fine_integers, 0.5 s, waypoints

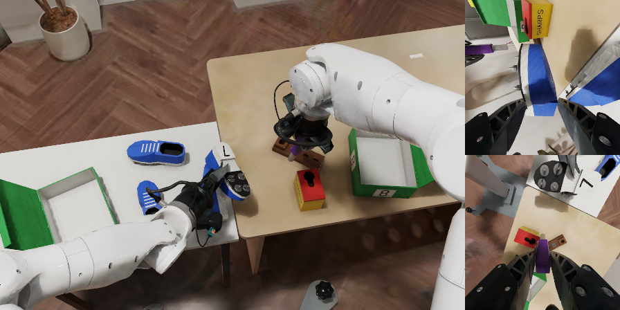R 505 -150 216, 7 1 -100, 91 41 6, 20. L 504 31 132, 72 -56 -41, -13 48 -87, 50. Camera 41 62 1051, 48 -6 -88, -13 -99 0
50483,-14962,21625,16740,25959,672,1984,50397,3084,13229,-6630,21199,-11700,5014

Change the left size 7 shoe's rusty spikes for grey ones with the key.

61175,-15054,12977,10196,27125,-493,0,51107,22444,14316,-5614,24417,-6187,906
